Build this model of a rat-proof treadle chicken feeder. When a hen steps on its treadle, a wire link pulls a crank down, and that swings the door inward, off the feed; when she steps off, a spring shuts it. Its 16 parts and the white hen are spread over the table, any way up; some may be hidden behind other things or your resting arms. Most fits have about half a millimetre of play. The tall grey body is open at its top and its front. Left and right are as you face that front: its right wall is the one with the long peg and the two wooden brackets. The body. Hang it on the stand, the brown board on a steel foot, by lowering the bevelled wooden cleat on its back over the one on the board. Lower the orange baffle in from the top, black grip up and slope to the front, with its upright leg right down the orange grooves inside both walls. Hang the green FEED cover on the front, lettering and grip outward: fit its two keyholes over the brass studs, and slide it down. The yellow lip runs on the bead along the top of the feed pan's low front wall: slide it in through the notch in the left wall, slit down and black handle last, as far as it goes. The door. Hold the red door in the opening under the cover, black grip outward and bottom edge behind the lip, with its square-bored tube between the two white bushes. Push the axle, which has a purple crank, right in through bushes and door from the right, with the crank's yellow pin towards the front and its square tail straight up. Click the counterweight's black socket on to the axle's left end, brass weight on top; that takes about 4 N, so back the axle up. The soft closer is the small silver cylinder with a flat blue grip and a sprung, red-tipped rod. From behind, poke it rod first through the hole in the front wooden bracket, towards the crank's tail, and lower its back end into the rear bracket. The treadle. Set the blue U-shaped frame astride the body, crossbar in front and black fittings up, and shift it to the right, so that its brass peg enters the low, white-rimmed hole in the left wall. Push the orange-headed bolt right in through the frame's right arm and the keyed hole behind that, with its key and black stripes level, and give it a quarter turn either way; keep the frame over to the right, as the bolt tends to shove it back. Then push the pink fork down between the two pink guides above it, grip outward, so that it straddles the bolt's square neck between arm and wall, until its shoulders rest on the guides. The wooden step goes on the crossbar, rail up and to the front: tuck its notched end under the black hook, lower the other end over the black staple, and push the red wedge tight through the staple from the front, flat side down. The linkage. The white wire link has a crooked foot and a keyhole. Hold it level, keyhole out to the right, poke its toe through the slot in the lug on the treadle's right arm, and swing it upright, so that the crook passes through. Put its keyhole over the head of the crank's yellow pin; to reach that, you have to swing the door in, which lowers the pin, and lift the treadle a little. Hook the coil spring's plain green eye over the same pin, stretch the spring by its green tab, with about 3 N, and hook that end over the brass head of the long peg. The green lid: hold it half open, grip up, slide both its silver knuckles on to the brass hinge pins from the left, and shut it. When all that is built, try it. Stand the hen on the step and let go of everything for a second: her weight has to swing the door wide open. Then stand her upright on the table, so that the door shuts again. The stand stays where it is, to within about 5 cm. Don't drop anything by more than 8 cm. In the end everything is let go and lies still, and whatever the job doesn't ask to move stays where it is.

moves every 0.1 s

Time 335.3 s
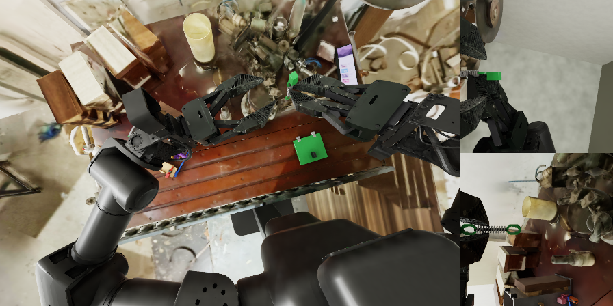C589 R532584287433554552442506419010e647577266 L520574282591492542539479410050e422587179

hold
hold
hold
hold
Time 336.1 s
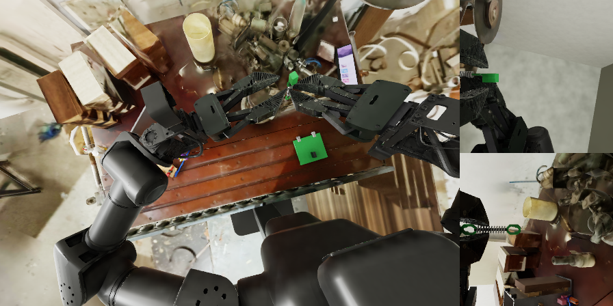C589 R532584287433554552442507419010e646577266 L526574286590491543541478411027e424593185

L516497508
L514497506
L510498505
L507498503
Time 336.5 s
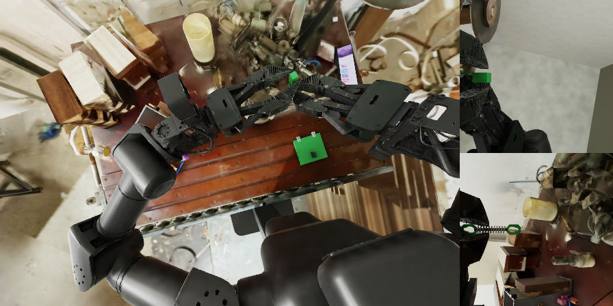C589 R532584287433554552442507419010e646577266 L531573288590491544541478411026e426597190

L503499502
hold
hold
hold
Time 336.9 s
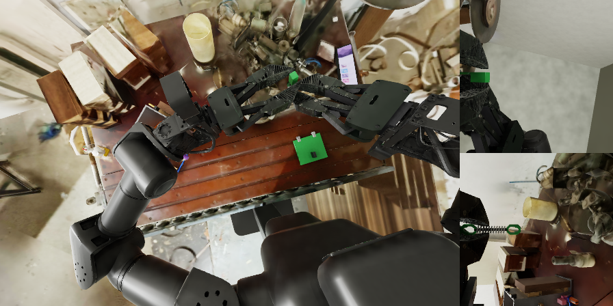C589 R532584287433554552442507419010e646577266 L532573289590491544541478411026e426597191

L499500501500500500475
L500500500500500500475
L500500500500500500483
L500500500500500500489
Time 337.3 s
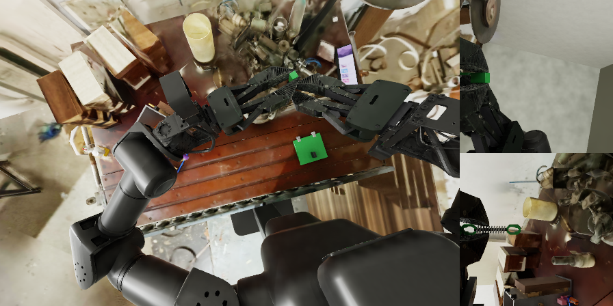C589 R532584287434554552442507419010e646577266 L532573289590491544541478411013e426597191

L500500500500500500489
L500500500500500500489
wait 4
R500500500500500501514
R500500500500500501511
R500500500500500500509
hold
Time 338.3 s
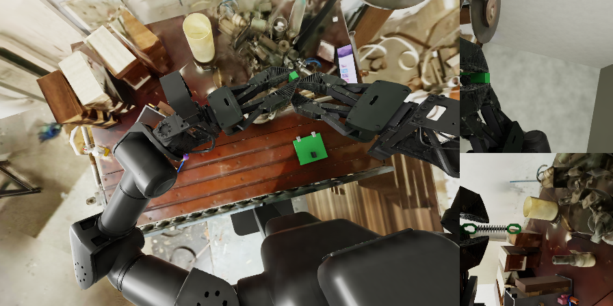C589 R532584287433553552442507419019e647577266 L532573289590491544541478411013e426597191

hold
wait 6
R505496496
R510493493
R516486490
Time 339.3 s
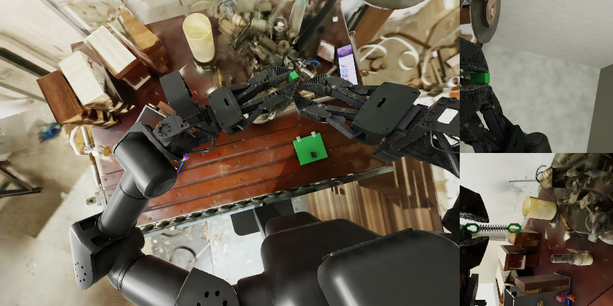C589 R534582285433554551443506418020e649575265 L532573289590491544541478411013e426597191

R519483487
R516485491
R512488494
R506493496
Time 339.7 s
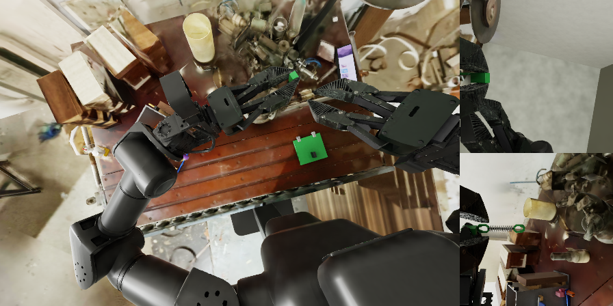C589 R540578281433554551443507418020e654572261 L532573289590491544541478411013e426597191

R503496500
hold
hold
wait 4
L491501498501503507490
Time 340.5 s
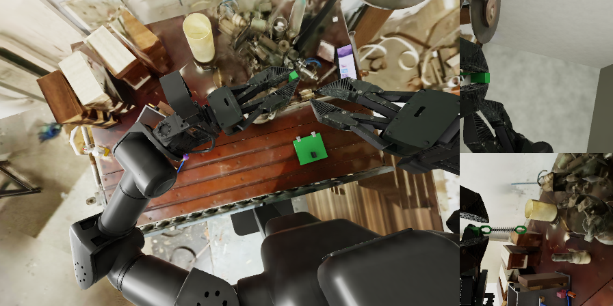C589 R540577281433554552442507419020e654572261 L531574288590493542540478411013e426595191

L482503497502506514490
R486506496497500502500 L465503495504506522490
R473511492493501503500 L456506490503506527490
R458520484490500504500 L446508485503501528490
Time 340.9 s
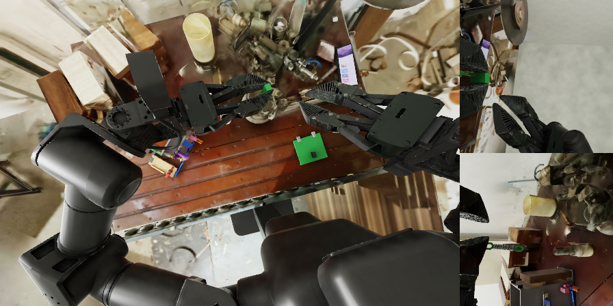C589 R533579280433554550440500420020e648574265 L517578284591522534536493407013e422584188

R448522481489500505500 L444510480503497526490
R445527477487499505500 L450514477502494520490
R445528477487499505500 L458515477501493515490
R446530480486499505500e447537512 L466518478500493511490e504457447
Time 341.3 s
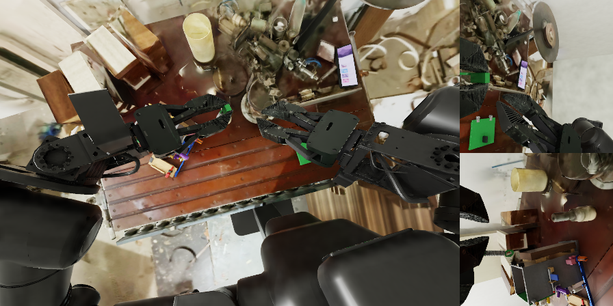C589 R512588273429556543440482422020e630584273 L498582275579543543544507411013e421568169

R446532480486499505500e449540505 L471517480500493508490
R447535482485500506500 L472519480499493506490
R449537483484500506500 L471520480499492505490
R460532486487500504500 L469522478500490504490e528460453
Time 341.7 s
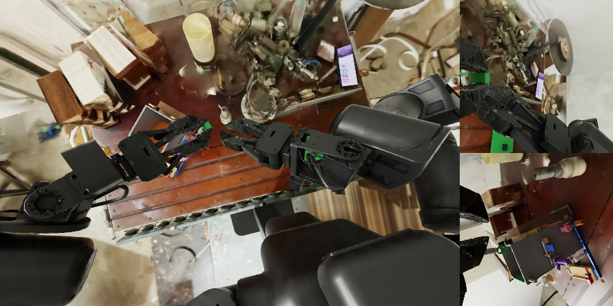C589 R492600267424556532442462428020e614598273 L486588267570549551553513416013e428552149

R471525489491500502500 L468522476501489503490e531467454
R485513494495500501500 L468527474501489501490
R495506497 L470525475502489499490
L473524477503489497490
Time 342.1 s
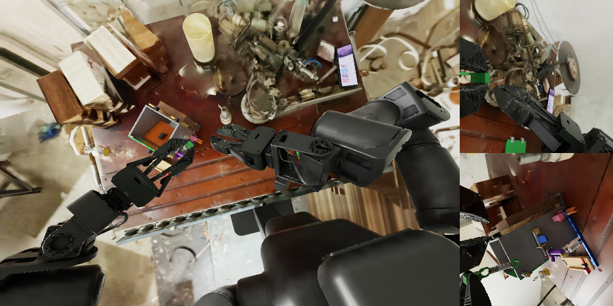C589 R487605265423557529442457431020e609603271 L474597258561548563564517425013e439543134

L475524478504489496490
L478525479504490494490
L479525481504490493490
L480525484504491492490
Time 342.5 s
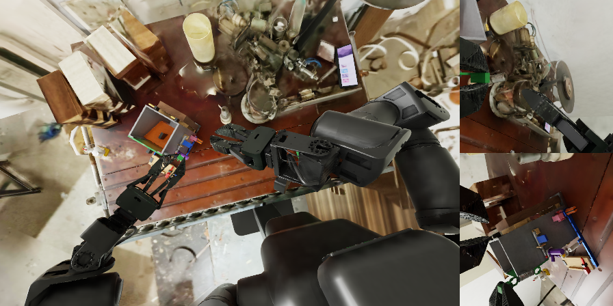C589 R486605265423557529442457431020e609603271 L465606250555539574575517436013e445546126

L481525484505491491490
L483526486506492490490
L485528488506493489490
L487527491506494488490
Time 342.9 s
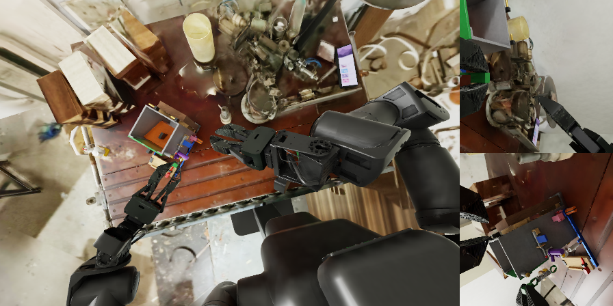C589 R486605265423557529442457431020e609603271 L458615245551523583583512446013e443554125

L489527493507495487490
L492526496507497487490
L495525498507498487490
L497518501505499490490
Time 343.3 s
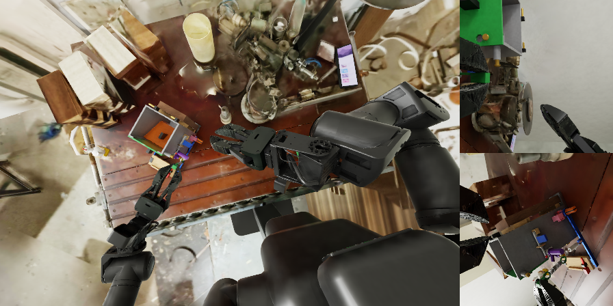C589 R486605265423557529442457431020e609603271 L455624244549505587587504450013e435566130

L499515501503500492490
L500507501502500496490e490509514
L502505500
L501503499
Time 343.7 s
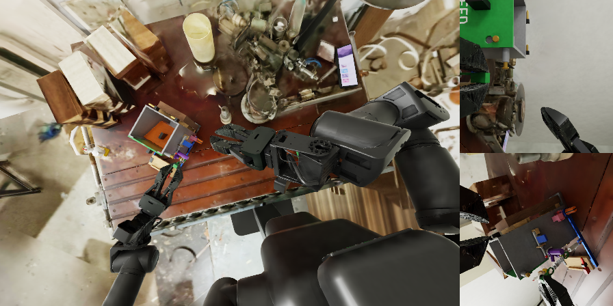C589 R486605265423557529442457431020e609603271 L455626244549500587587500451013e432570135

L501502499
L501502499
L501502499
L501502499
L501502499
L501502499
L501502499
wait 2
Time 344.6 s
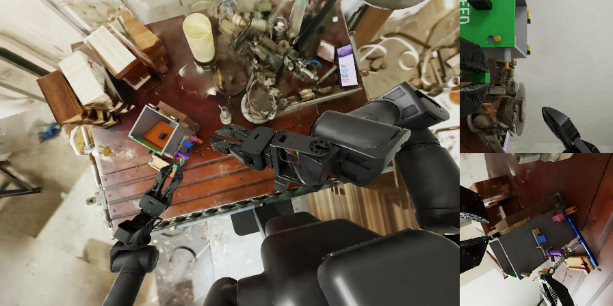C589 R486605265423557529442457431020e609603271 L455626244549500587587500451013e432570135

hold
L500500501
L499500502500501500490
L498500503
L496500503500501501490
L497500503
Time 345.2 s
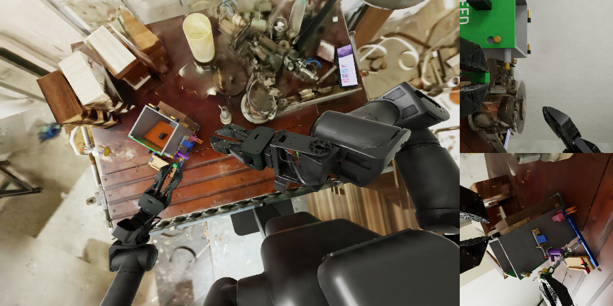C589 R486605265423557529442457431020e609603271 L455627245551500586586501449013e431570136

L496500503
L497499502
L497499502
L497499503
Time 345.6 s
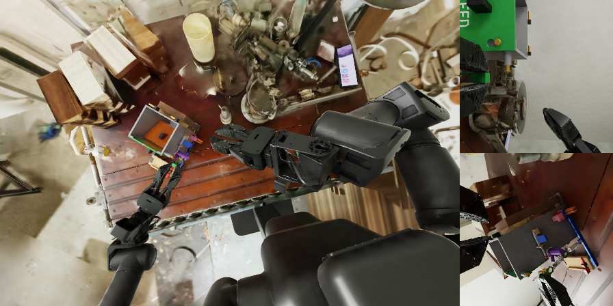C589 R486605265423557529442457431020e609603271 L454627245551501586586501449013e431570136

L496499503
L496499503
L496499503
L500500500
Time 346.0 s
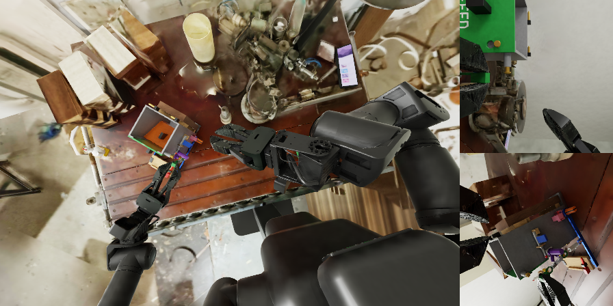C589 R486605265423557529442457431020e609603271 L453627245551501586586501449013e431570137

hold
hold
hold
hold
L499498501
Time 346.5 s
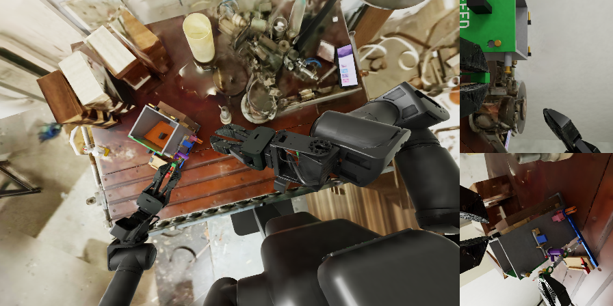C589 R486605265423557529442457431020e609603271 L454627245551501586586501449013e431570136

L499498501
L499498501
L498498502
L498499502
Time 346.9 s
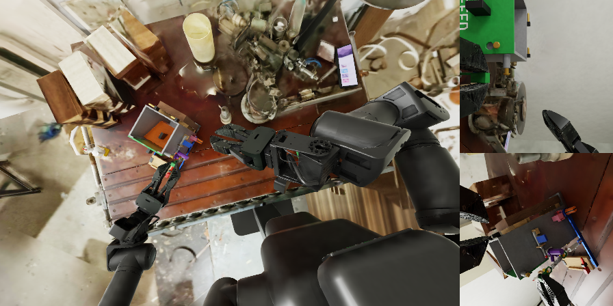C589 R486605265423557529442457431020e609603271 L453626246550501586586501450013e431570136

L498499502
L497500502
L497500502
L498499502
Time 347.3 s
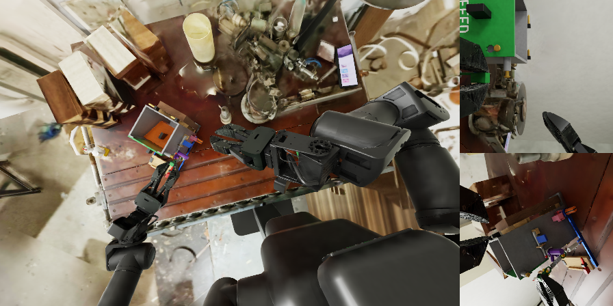C589 R486605265423557529442457431020e609603271 L452626246550501586586501450013e431570137

L498499502
L498499502
hold
hold
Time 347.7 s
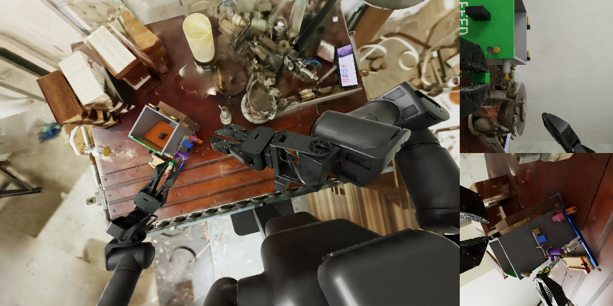C589 R486605265423557529442457431020e609603271 L451626246551501586586501449013e431570137

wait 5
L501497499
L501494498
L502491498500501501490
L503488498499501502490
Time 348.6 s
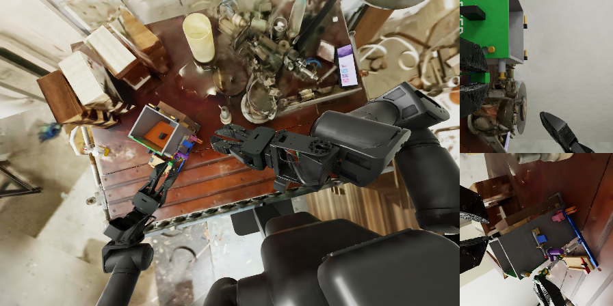C589 R486605265423557529442457431020e609603271 L452624246551502586586501449013e432569135

L503486498500500503490
L504484498501500503490
L504484499501500503490
L505484499501500504490
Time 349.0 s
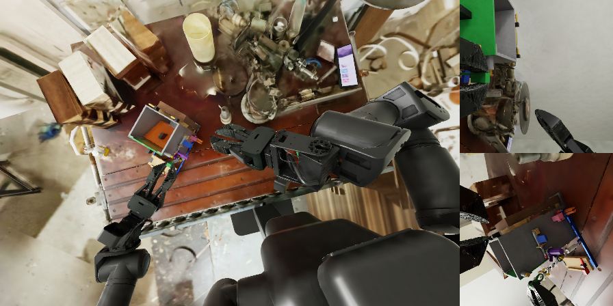C589 R486605265423557529442457431020e609603271 L453619245551505586586505449013e436565130

L505484500500499504490
L505484500499499504490
L507487503497500506490
L508492506494501507490
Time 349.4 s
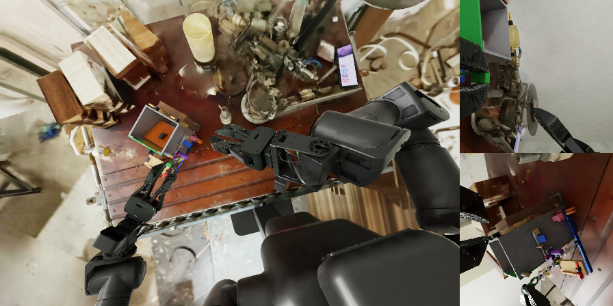C589 R486605265423557529442457431020e609603271 L454616246550513586586509449013e439559127

L509494508492501507490
L509496509492500508490
L509497508492500508490
L508497508492501508490
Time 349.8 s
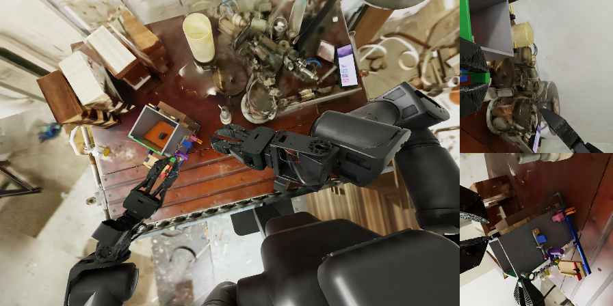C589 R486605265423557529442457431020e609603271 L457616249548529583584511448013e442552126

L505497505495501504490
L503496502
L501498501
L501498500
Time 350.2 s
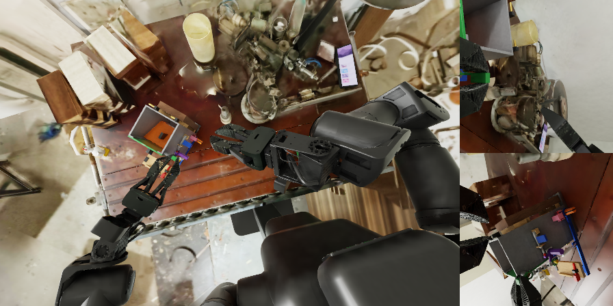C589 R486605265423557529442457431020e609603271 L458615250547533582584511447013e443550126

hold
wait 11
L499500501500499500490
L498500502499497499490
L498500502498498498490
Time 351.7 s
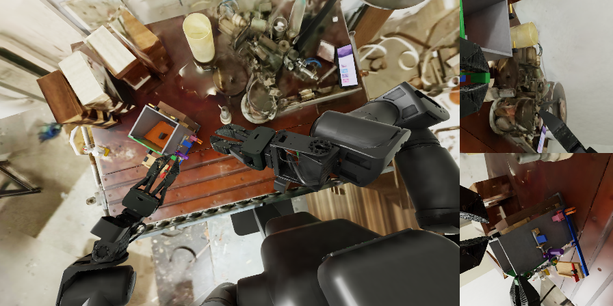C589 R486605265423557529442457431020e609603271 L458614251546533583585510448013e443549126

L498500502
L497501501499499498490
L496501502498499498490
L500500500500500500490
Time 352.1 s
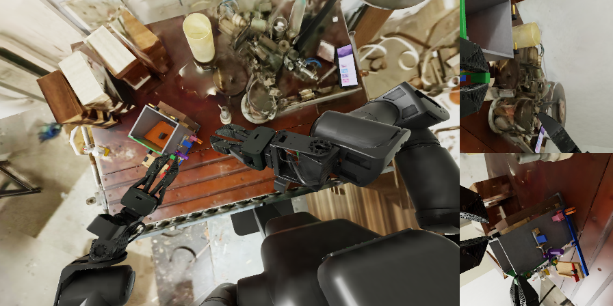C589 R486605265423557529442457431020e609603271 L457615251547533582586507449013e443549126

L500500500500500500490
hold
hold
hold
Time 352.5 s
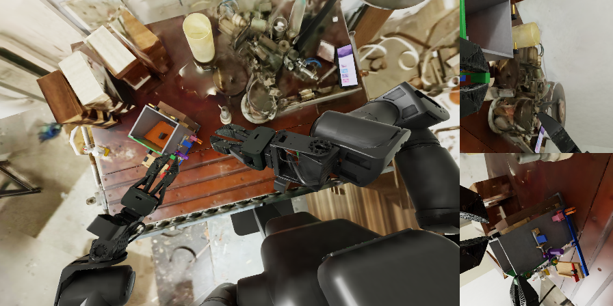C589 R486605265423557529442457431020e609603271 L457614251546533582586507449013e443549126

hold
L500501500500500501490
L500502500500501503490
L499502500500501502490
L497501501499500500490
L496501501498499498490
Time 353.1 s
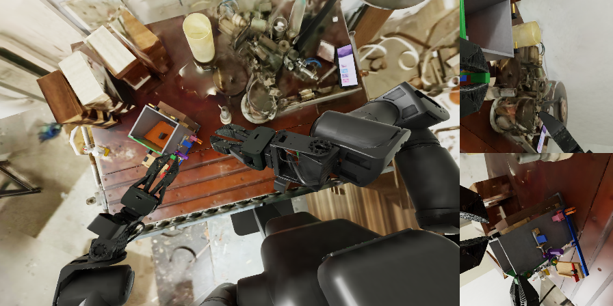C589 R486605265423557529442457431020e609603271 L457615251547534582585507448013e442549127

L496501502498499498490
L495501502499499498490
L500500500500500500490
L500500500
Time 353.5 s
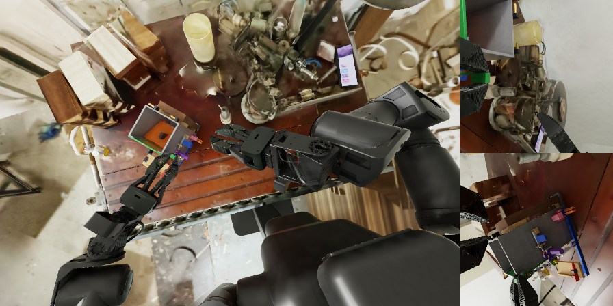C589 R486605265423557529442457431020e609603271 L457615251548534581585505448013e442549127

hold
hold
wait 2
L499500499502499502490
L498500499
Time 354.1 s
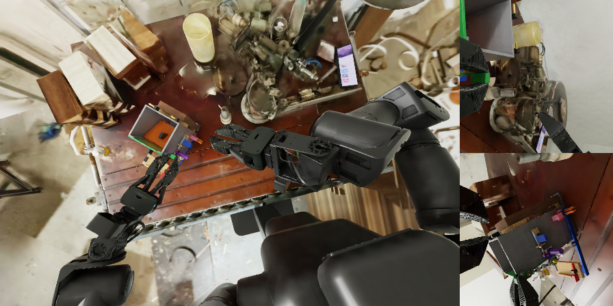C589 R486605265423557529442457431020e609603271 L457615251547534582585507448013e442549127

L498500500
L497500501499499498490
L496500501499499497490
L496500501499499498490
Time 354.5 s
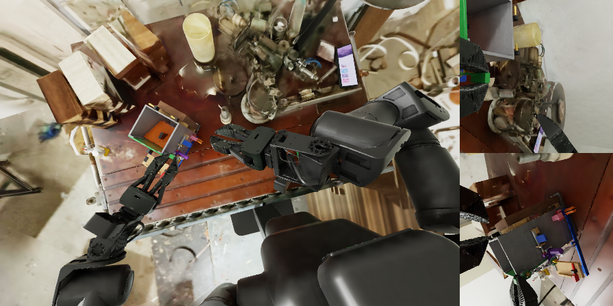C589 R486605265423557529442457431020e609603271 L456614252547533582586504449013e442549127

L496501502498499498490
L497501502498499498490
L497501501499500498490
L498500500
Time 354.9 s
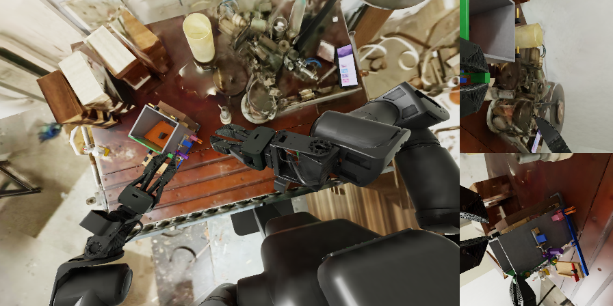C589 R486605265423557529442457431020e609603271 L456615252547533582586501450013e442549127

hold
hold
hold
L498502500499499500490
L498503500
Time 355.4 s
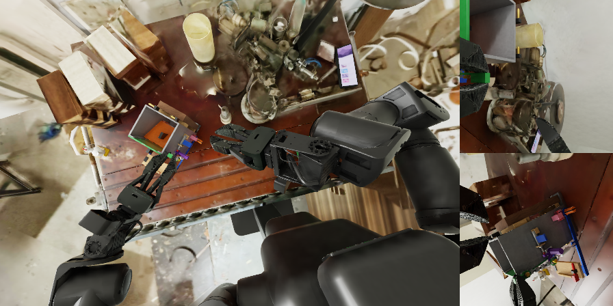C589 R486605265423557529442457431020e609603271 L455615252547533582587500450013e442549127

L498504500498499500490
L499504501
L499503501
hold
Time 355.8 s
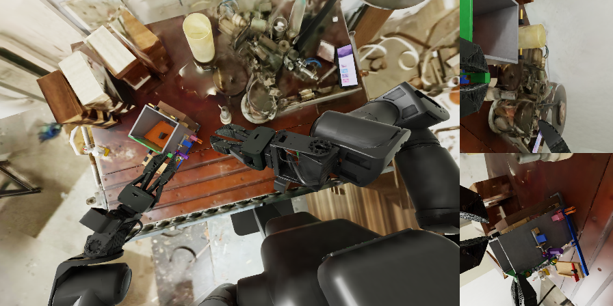C589 R486605265423557529442457431020e609603271 L455616252547535581587500451013e441549128

hold
hold
L500501500500499500514
L500501500500499500508
L500501499499499500506
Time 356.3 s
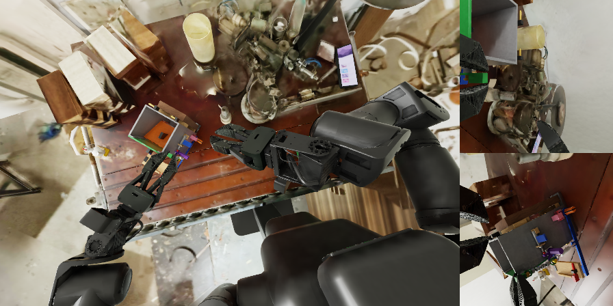C589 R486605265423557529442457431020e609603271 L455615253546534582587500451019e441549128

L500502498
L500502499
L501502499
L501502499
L501502499
L500502499
L500502499
L500502499
L500502499
L500502499
L500502499
L500502499
L500502499
L500502499
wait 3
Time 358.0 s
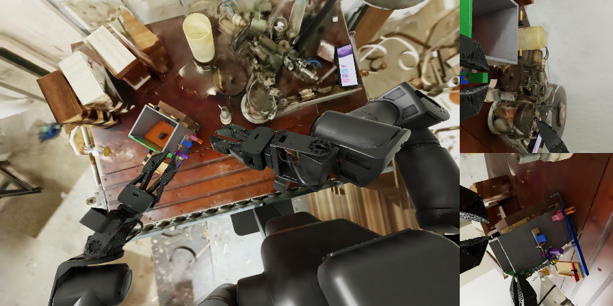C589 R486605265423557529442457431020e610602271 L455615253546535582587500452020e442548127

R514508499501497495534 L497499494
R527516498502494489534 L494497488
R543521503503493483526 L489493484
R552524504502493479511 L488489481
